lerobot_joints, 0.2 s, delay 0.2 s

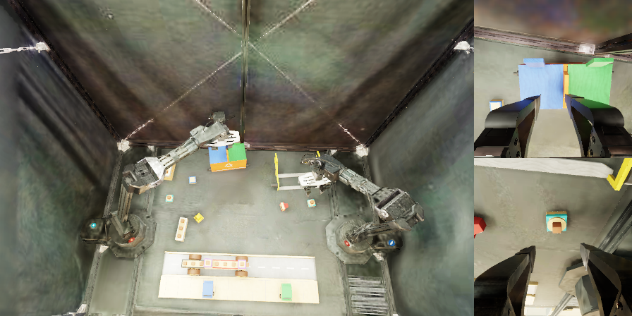R joints -56 -6 37 7 72 19, 177 -315 84, -24 -5 -97, 22 -98 0, 49. L joints 39 28 -25 10 81 -61, 349 90 159, 20 3 -98, 15 -99 1, 32. Camera -224 7 1240, 44 1 -90, 3 -100 0
{"right_j1.pos": -55.8, "right_j2.pos": -6.3, "right_j3.pos": 37.3, "right_j4.pos": 6.6, "right_j5.pos": 71.7, "right_j6.pos": 19.2, "right_grip.pos": 91, "left_j1.pos": 39.0, "left_j2.pos": 27.8, "left_j3.pos": -25.4, "left_j4.pos": 9.5, "left_j5.pos": 80.8, "left_j6.pos": -61.0, "left_grip.pos": 58}

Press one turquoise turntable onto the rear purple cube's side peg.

{"right_j1.pos": -55.8, "right_j2.pos": -4.4, "right_j3.pos": 40.4, "right_j4.pos": 7.2, "right_j5.pos": 68.4, "right_j6.pos": 18.8, "right_grip.pos": 91, "left_j1.pos": 38.8, "left_j2.pos": 27.3, "left_j3.pos": -25.8, "left_j4.pos": 10.1, "left_j5.pos": 80.5, "left_j6.pos": -61.3, "left_grip.pos": 59}
